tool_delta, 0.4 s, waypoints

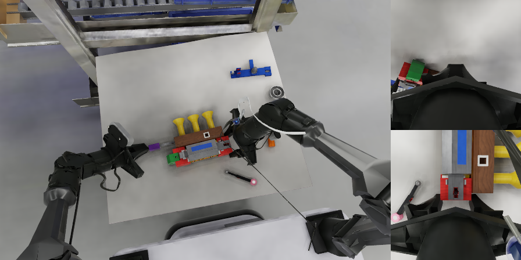R 110 726 161, -34 93 -12, -25 3 97, 50. L -150 724 147, 59 71 38, -68 18 71, 0. Camera 750, 1 96 27, 100 -1 0

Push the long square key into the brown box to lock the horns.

R500500500500499500458 L497498500501500501500
